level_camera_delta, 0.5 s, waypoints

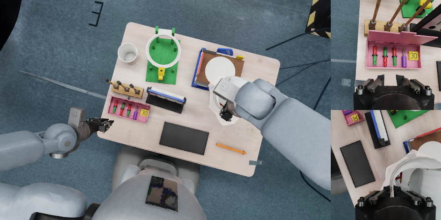R 208 826 40, -1 100 -2, 56 3 83, 8. L -244 1010 -1, 31 93 19, 93 -26 -25, 26. Camera 1138, 0 100 5, 100 0 0

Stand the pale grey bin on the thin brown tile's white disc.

R527490586499473501492 L500500500500500500499
